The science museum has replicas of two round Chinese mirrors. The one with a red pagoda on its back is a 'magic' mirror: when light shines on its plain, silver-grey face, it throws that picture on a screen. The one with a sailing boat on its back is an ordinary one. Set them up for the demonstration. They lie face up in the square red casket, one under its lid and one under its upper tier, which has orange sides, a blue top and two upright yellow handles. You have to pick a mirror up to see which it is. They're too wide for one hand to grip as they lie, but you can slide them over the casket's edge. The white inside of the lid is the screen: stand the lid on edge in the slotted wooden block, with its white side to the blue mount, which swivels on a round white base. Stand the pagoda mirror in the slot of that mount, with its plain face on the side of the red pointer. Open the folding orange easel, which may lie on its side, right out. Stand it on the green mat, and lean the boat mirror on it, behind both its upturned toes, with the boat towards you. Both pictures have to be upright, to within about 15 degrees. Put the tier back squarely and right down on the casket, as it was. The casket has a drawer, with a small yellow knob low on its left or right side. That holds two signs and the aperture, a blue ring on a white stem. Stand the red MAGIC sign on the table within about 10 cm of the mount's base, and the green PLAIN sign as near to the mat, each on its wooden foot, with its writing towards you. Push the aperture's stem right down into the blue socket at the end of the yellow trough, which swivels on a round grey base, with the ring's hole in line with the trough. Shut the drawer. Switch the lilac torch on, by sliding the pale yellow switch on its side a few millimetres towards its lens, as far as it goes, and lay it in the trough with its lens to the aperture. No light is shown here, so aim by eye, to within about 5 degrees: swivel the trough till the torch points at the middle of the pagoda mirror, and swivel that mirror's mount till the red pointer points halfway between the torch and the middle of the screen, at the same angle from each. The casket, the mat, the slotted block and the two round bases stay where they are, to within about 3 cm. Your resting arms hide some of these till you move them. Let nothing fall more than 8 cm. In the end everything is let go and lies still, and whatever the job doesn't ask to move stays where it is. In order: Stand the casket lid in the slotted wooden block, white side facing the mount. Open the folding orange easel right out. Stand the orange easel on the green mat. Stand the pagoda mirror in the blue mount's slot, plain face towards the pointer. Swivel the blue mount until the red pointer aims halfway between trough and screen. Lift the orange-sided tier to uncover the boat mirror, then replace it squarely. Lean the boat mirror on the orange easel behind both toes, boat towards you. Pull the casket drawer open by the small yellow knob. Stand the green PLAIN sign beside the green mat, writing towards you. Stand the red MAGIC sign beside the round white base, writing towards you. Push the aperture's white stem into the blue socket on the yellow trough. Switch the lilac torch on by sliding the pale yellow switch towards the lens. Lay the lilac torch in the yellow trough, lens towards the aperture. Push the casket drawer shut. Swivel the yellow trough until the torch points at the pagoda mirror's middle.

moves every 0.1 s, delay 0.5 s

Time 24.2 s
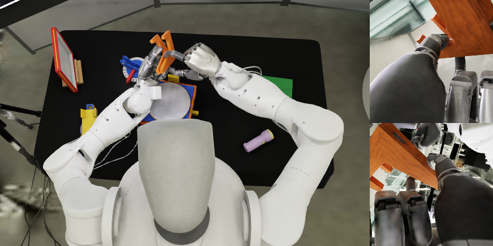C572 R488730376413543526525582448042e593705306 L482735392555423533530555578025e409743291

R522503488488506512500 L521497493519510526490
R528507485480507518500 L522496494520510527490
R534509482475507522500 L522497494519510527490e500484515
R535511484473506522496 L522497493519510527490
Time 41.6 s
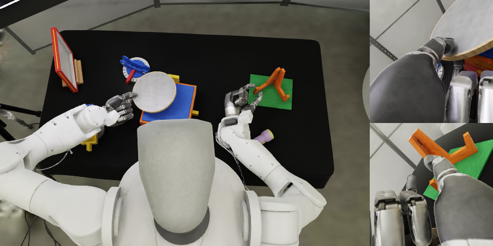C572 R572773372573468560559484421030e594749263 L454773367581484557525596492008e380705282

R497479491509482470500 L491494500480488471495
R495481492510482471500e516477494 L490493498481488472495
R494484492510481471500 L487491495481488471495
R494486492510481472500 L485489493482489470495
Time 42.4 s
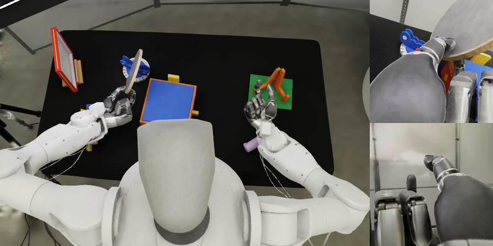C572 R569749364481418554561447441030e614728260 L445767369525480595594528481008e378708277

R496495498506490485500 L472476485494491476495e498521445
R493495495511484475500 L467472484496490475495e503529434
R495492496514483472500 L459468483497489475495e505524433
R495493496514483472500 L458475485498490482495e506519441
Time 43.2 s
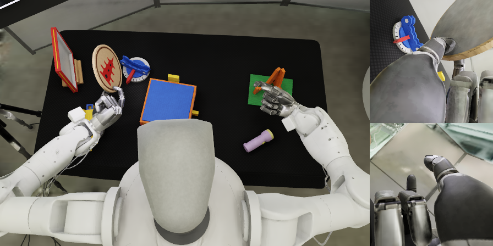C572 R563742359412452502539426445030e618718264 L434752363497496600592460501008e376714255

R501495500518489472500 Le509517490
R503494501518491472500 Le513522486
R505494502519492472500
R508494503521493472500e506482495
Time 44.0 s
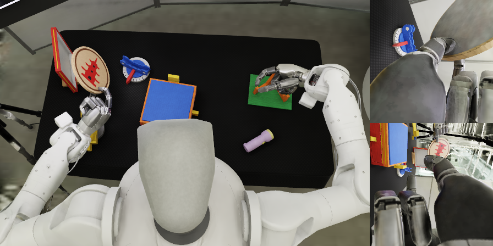C572 R564739358418546466503444417030e618710269 L426748360490499599587452509008e381726239

R520492507524502475500 Le518523489
R516494506519502480500 Le521526488
R512496504514501486500
R506499501506500493500
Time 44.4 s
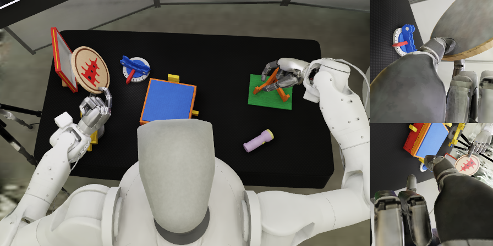C572 R569737360448584486491478403030e621704264 L426748360490499599587452509008e385730237

Le510511495
Le509510496
hold
hold
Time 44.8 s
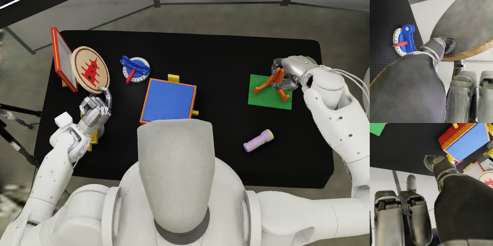C572 R576734363476596515487512402030e623700258 L425748360490499599587452509008e388735235

hold
hold
hold
hold
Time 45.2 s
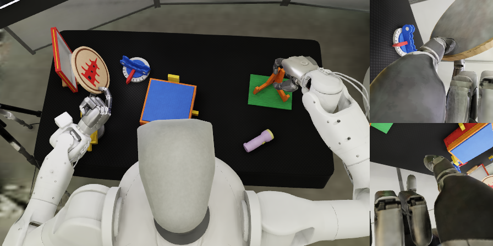C572 R576735363477596515488512402030e623699256 L425748360489499599587452509008e389736234

hold
R492501501500502507500 L504501504504498507495
R484502501499503514500 L507502508508496514495
R475503502496503521500 L511502513512494521495
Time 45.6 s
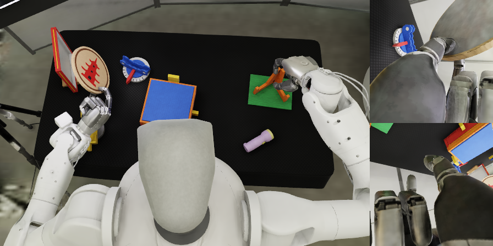C572 R576735363477596515488513402030e623699256 L425748360489499599587452509008e390737234

R468504505495503525500 L514502516515492528495e513519514
R462504509495503526500 L515502517516492529495e513518516
R458504512495503527500 L515503518516492528495
R455504516494503526500 L515502518516492529495
R454503519493502524500 L515502517516492529495
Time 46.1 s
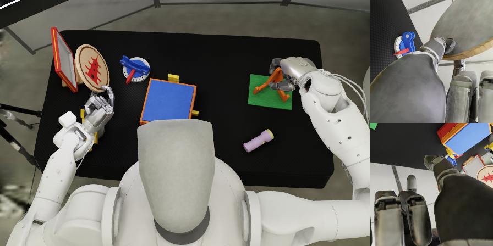C572 R569735363459590514482507402030e622700258 L428749364486485598595471510008e392740237

R454502522492500521500 L515502517516492529495
R454502524492499518500 L515502518516493529495
R454502525492499515500 L515502518516493529495
R455502527491499512500 L515502517516492528495
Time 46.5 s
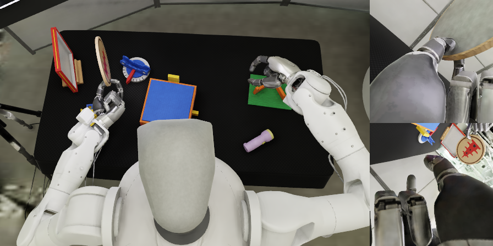C572 R552736368427568509478490403030e620708266 L435751371488456589597514520008e396746245

R456501528491498510500 L515502517516492528495
R456500528491497508500e468504540 L515502517516492529495
R456500529490498506500e465497541 L515502517517492529495
R457500530490498504500 L516502517516493529495
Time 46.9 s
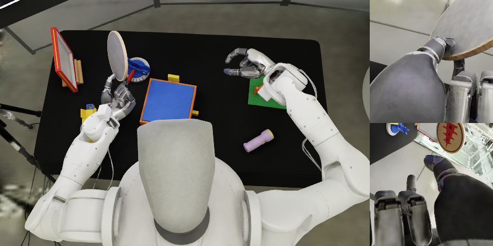C572 R532737378411546502483472406030e611718280 L442752379504435575579549538008e399749256

R459501528490497502500 L516502518516493528495
R461500526490497501500 L515502518516492528495
R469500521492498500500 L513501513513494522495
R475500516494499500500e470483520 L509501509509496516495
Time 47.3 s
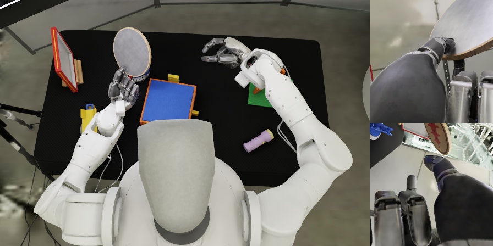C572 R513738391407535494489456411030e596722297 L448754387529426560545566560008e404751266

R487500508497499500500e486487510 L504500505504498508495
R497498501
hold
hold
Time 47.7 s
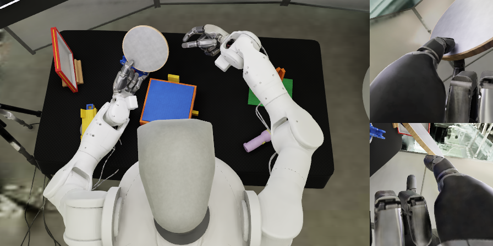C572 R498739402407533486492444418030e580719309 L454756394553431549511563577008e408751276

hold
R487504498
R475509495
R477508495
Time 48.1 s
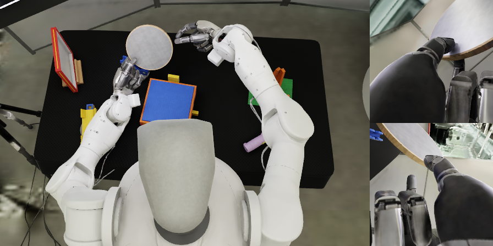C572 R495739404407533484493441419030e573716313 L455756395557433548505561579008e409751278

R484505497500500501500
R489501501500500501480
R493498504500500500480e495490505
R497497503500500500483e499490504
R499498501500500500490
R500500500500500500495
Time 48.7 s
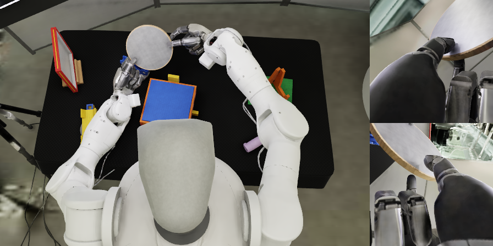C572 R486742402407532485493441419030e570717314 L455756395557433548505561579008e409751278

R500500500500500500495
R500500500500500500495
hold
hold
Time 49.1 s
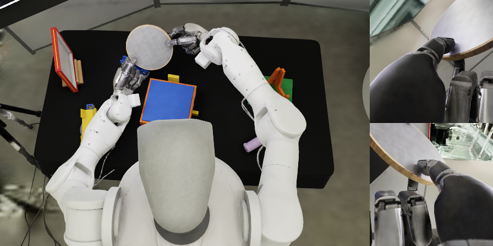C572 R484742403407532485493441419008e569715315 L455756395557433548505561579008e409751278

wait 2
L500500500500500500514
L500501499500500500506
L501502498500500500511
L502502498500500500509
L502502497500500500515
L501502497500500500512
Re503493501 L492507496500500500505
Re503492502 L483511494
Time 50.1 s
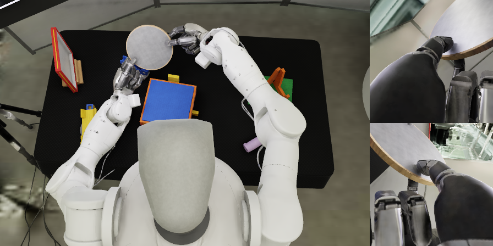C572 R484742403407532485493441419008e569715315 L455756395557433548505561579015e409751278

L480512493
L481511494
L489498490501501509500e487496489
L498485486503502518500e476488486
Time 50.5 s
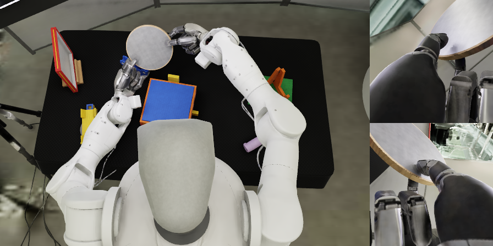C572 R484742403407532484493441420008e569715315 L455758393557433547506561579029e409751277

L498479484504504528500
L496476483505506535500
R484505504506507499495e498497501 L493479487505508536500
R469510508512513497495e491501502 L492483491505509536500
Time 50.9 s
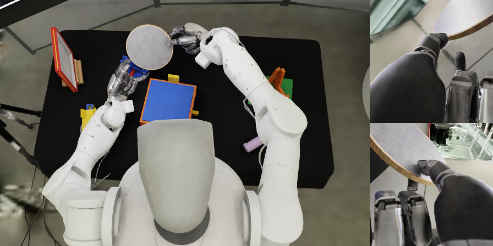C572 R484742403407533484493441420008e569713315 L448760390561436546503560580029e403748274

R458517505521516489495 L490487496505510536500
R452522502528519482495 L490490499505511535500
R461520492528514481495 L489491502506513534500
R473518484526508480495 L488493504506513534500
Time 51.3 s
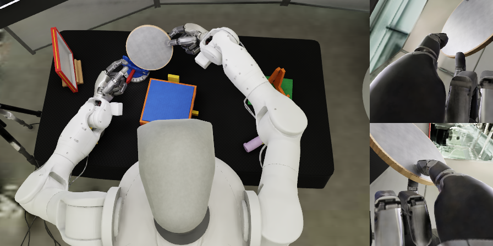C572 R482743404406533491488444418008e567714315 L447751383588470536483552584029e390736270

R487519490514504489495 L488493506507513534500
R495520497503500498495 L489492507508515533500
R500512500e495500500 L489492508508515532500
R499503499e498495502 L490491508509515532500
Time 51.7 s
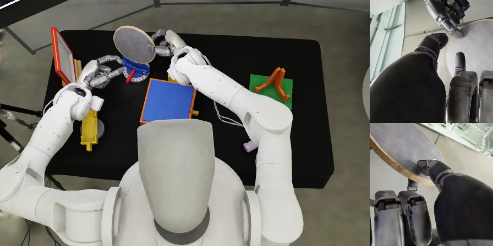C572 R464751404418549529459484410008e560715316 L443746382596519518476533591029e381722273

L491488507510516532500
L492486506511517531500
L495487504509513523500
L497489502507509516500e501487507
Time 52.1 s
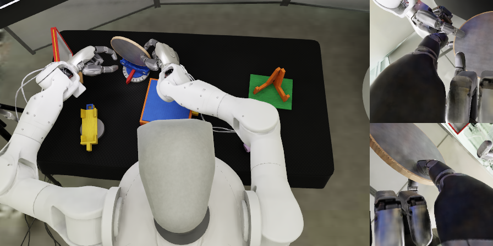C572 R461758402424553538455499410008e554716316 L438744384576565503485513598029e381715279

L499495501504505508500e499490503
L499498501
hold
hold
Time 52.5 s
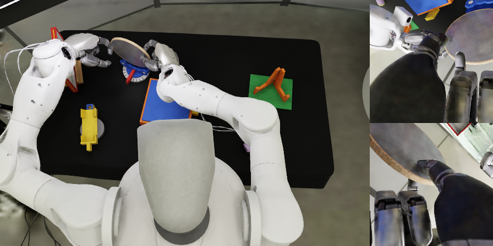C572 R461758402424553538456500410008e554715317 L434739387541591501506496600029e383710285

hold
R500507500500503501495
R500515499500505501495
R499519498
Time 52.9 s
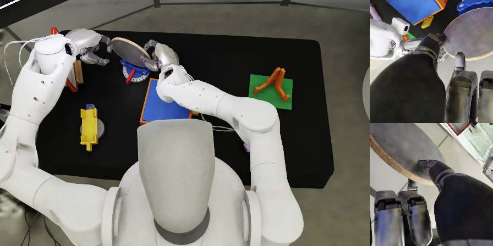C572 R461758402424553538456500410008e553716317 L434737387534594502511494599029e383707287

R499518500
R500515500
R500511499
R500505499
hold
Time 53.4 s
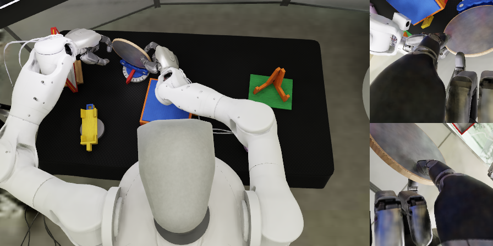C572 R461763402425552541452500412007e551718316 L434737387534594502511494599029e383707287

hold
hold
R500501500500500500514
R500501500500500500506
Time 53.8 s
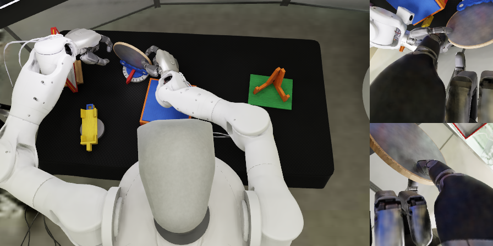C572 R461767402425552541452500412007e550721315 L434737387534594502511494599029e383707287

R501501498500500500510
R502502498500500500509
R503503499500500500515
R503502498500500500512
R510496494500500500505 L517505502501498510500
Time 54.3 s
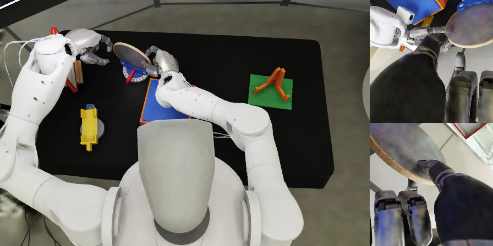C572 R461767402425552541452500412012e550721315 L434737387534594502511494599029e383707287

R517490492 L533510503502496519500
R520489493 L554516506504501529500
R519490492 L566521509504506537500
R528494491499495497500 L559530514505515536500
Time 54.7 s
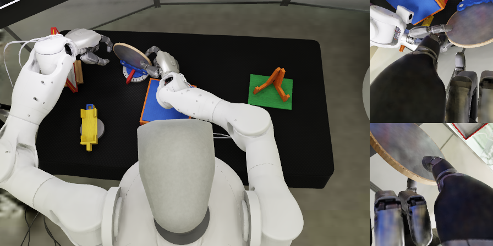C572 R462768401425552541452499412028e552721315 L434737387534594502511494599029e384708289

R537499489498490494500 L544539520505522535500e550480542
R554507482497486491500 L523536518504519526500e535478527
R565513475496482489500 L508528517505516516500
R555514481496486492500 L501517509502508508500
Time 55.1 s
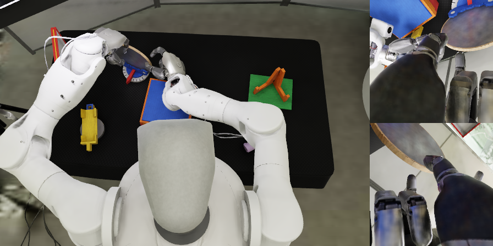C572 R469764397425552541452499412028e563717315 L454745390492599506514495599029e394708300

R539514486497491494500 L502503501
R519509493498496497500
R505502499 Le500494501
Le500494501
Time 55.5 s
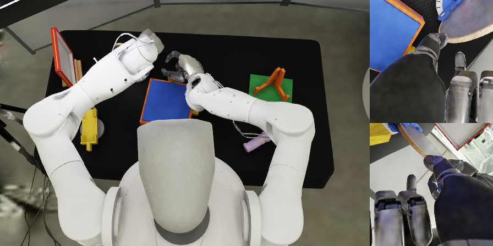C572 R490766389425563521473500404028e580712311 L465761399457588520542500591029e409704314

hold
hold
hold
hold
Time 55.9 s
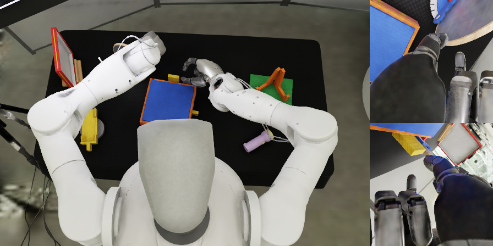C572 R500770385427567513480498402028e591709307 L465762399456587520543501590029e411704315

hold
hold
hold
L493506502501501499500
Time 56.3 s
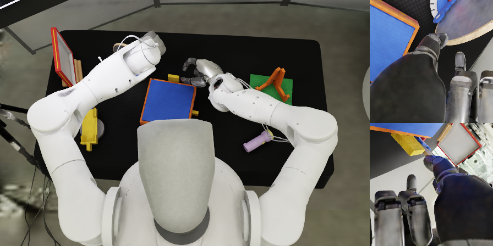C572 R500770385427567513481498402028e591709307 L465761399456587520543501590029e411703315

L485512505
L486511505
L492507504
L498506501501500500481
L502507500501500500481
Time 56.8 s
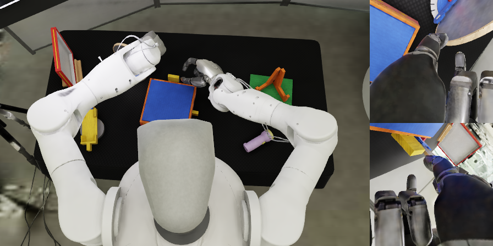C572 R500770385427567513480498402028e591709307 L465762399457587522544500590029e411703315

L501505500500500500484e502496502
L500501500500500500491e501494501
L500499500500500500495
L500500500500500500495
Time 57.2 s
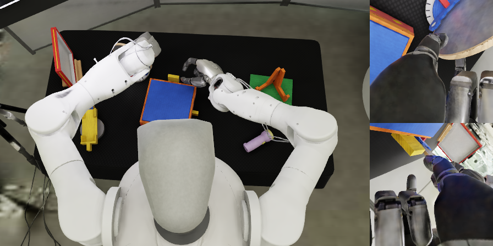C572 R500770385427567513480498402028e591709307 L461766401457587522544499590019e409703315

L500500500500500500495
hold
hold
hold
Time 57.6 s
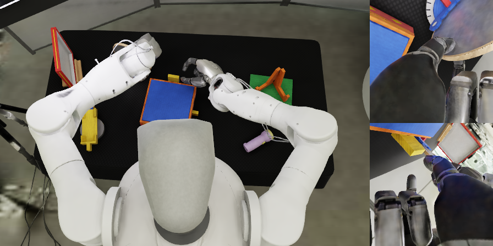C572 R500770385427567513480498402028e591709307 L461767401457587522544499590008e410703315

hold
L498500497500507500495
L496500494500514500495
L493500493500516500495
L493500494500516500495
L492500495500516500495e490483495
L492500494500516500495e492480496
L493498495500516500495
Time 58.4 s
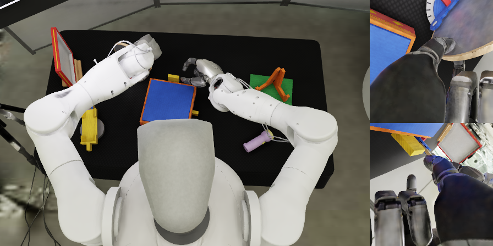C572 R500770385427567513480498402028e591709307 L461767399460587527554499584008e407701314

L492499496500516501495
L491500496500516501495
L491500496500516500495e497486498
L494500498500508500495e501487500
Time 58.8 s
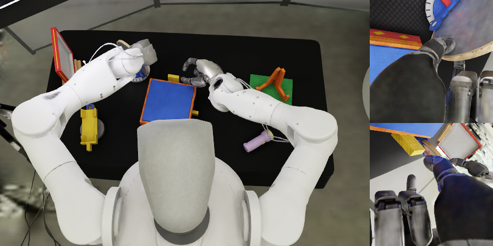C572 R500770385427567513480498402028e591709307 L458767397468587536573498568008e402696311

L499498500
hold
hold
hold
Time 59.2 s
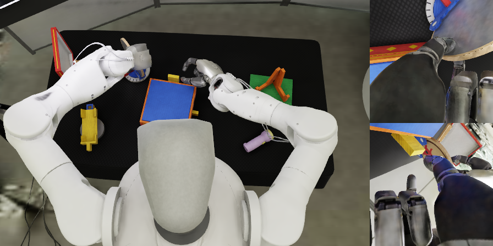C572 R500770385427567513480498402028e591709307 L455767395478587543588499548008e400693309

L500500501500498500495
L502500501500496500495
L501500501
Le503494502
